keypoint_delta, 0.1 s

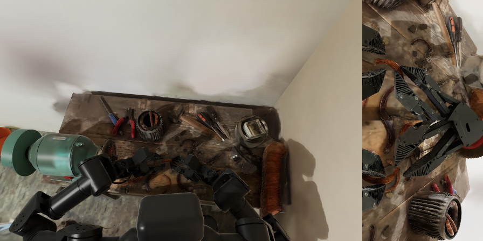R -43 1079 287, -69 58 43, 53 0 85, 12. L -93 1073 288, 64 70 33, 45 1 -89, 26. Camera 1154, 0 91 42, 100 0 0

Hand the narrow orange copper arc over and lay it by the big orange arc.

R500500500507500510494500489 L503508501499500504503501496
